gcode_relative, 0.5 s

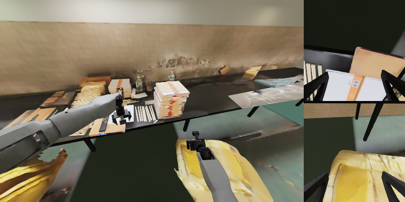R 603 -274 -23, 80 -7 -60, 1 -99 12, 89. L 667 287 135, -1 -1 -100, -40 91 0, 89. Base. Camera 151 61 703, 81 0 -58, 0 -100 0

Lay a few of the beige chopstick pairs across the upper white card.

M100 (base) 23.7 6.6 -1.6
